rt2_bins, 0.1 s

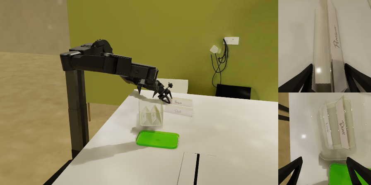R 474 -120 201, -25 22 -94, 96 17 -22, 83. L 529 283 13, 72 -4 -69, -6 -100 0, 60. Camera 992 -1666 807, -32 88 -34, 94 34 0

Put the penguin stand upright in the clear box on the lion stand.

0 128 128 128 128 128 128 42 128 129 137 128 128 128 207
